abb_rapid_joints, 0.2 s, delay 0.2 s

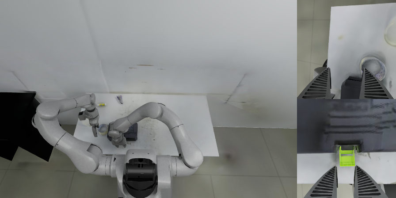R joints 32 23 -126 -90 -157 10 -49, 265 187 37, 0 0 -100, 2 -100 0, 44. L joints -69 55 167 -112 140 -31 59, 347 375 143, -24 3 -97, 97 8 -24, 79. Camera -181 -31 1353, 57 0 -82, 1 -100 1
T_ROB_R: MoveAbsJ [32.4,23.0,-126.4,-90.0,-157.1,9.7,-49.0], vmax, fine, tool0;
T_ROB_R: g_MoveTo 43.8;
T_ROB_L: MoveAbsJ [-68.6,54.7,166.8,-112.4,140.2,-30.5,58.8], vmax, fine, tool0;
T_ROB_L: g_MoveTo 79.4;

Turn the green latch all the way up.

T_ROB_R: MoveAbsJ [31.6,23.3,-127.1,-89.8,-157.1,10.0,-48.7], vmax, fine, tool0;
T_ROB_R: g_MoveTo 44.1;
T_ROB_L: g_MoveTo 80.2;
